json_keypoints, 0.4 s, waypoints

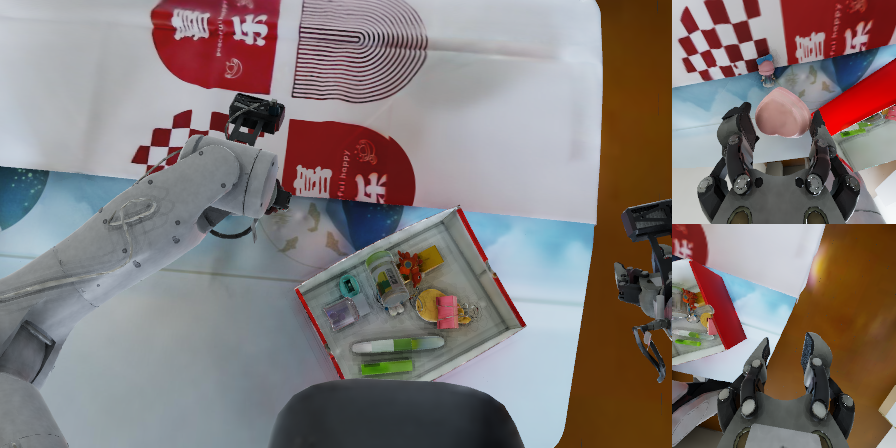R 377 -355 193, 48 15 -87, 29 -96 0, 46. L 442 163 148, 14 -3 -99, -17 -99 0, 74. Camera 189 32 1287, 19 2 -98, 8 -100 0
{"right": {"points": [319.8, -372.4, 296.5, 367.3, -323.2, 192.5, 386.7, -386.5, 192.5]}, "left": {"points": [424.5, 166.4, 266.8, 433.8, 116.9, 148.2, 449.9, 209.5, 148.1]}}

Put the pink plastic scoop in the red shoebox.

{"right": {"points": [319.9, -372.5, 296.5, 367.6, -323.4, 192.5, 386.8, -386.4, 192.5]}, "left": {"points": [325.6, 72.9, 278.9, 322.1, 44.1, 159.5, 349.8, 89.1, 159.5]}}
